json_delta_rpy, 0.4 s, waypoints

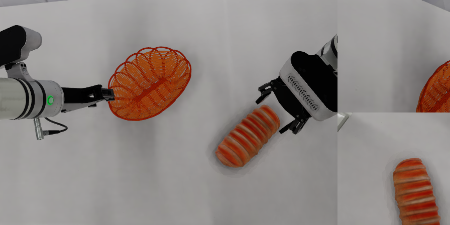R 379 -202 75, -4 31 -95, 87 48 13, 61. L 441 115 77, 33 -45 -83, -2 -88 47, 34. Camera 101 25 779, 39 -5 -92, -11 -99 0

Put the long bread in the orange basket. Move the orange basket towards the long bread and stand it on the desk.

{"right": {"position": {"x": 5.2, "y": -2.3, "z": -5.3}, "rotation": {"roll": -5.2, "pitch": -2.3, "yaw": 5.7}}, "left": {"position": {"x": 0.6, "y": 0.4, "z": 0.1}, "rotation": {"roll": -0.1, "pitch": -0.1, "yaw": 0.0}, "grip": 0.54}}
